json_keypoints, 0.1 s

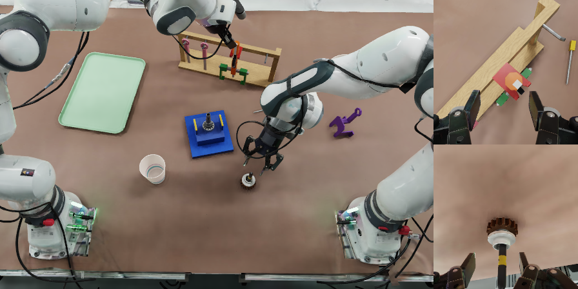R 145 -135 81, -56 39 -73, -53 -84 -4, 58. L 558 -43 266, 29 -40 -87, -88 -46 -8, 55. Camera -262 6 1100, 44 -1 -90, 1 -100 2
{"right": {"points": [212.5, -181.8, 168.7, 166.2, -102.6, 82.2, 124.6, -168.3, 79.2]}, "left": {"points": [523.9, 5.3, 370.3, 525.0, -60.1, 262.8, 591.6, -25.1, 268.7]}}

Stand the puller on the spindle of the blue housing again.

{"right": {"points": [210.5, -183.4, 172.3, 164.6, -104.7, 85.0, 122.9, -171.1, 82.3]}, "left": {"points": [525.9, -12.6, 345.5, 523.9, -83.5, 241.5, 588.9, -44.9, 241.5]}}
